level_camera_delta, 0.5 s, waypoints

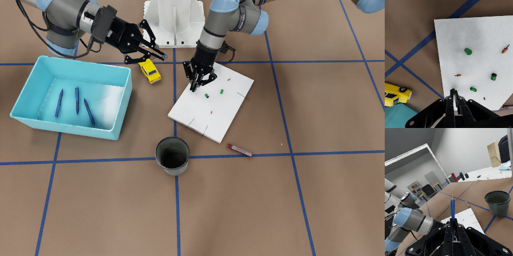R -63 556 471, 89 38 -24, -42 52 -74, 9. L 41 770 509, -25 88 -39, 84 0 -54, 9. Camera 802, 4 91 41, 100 -5 0

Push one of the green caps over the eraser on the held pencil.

R495472486460502491491 L500500500500500500491
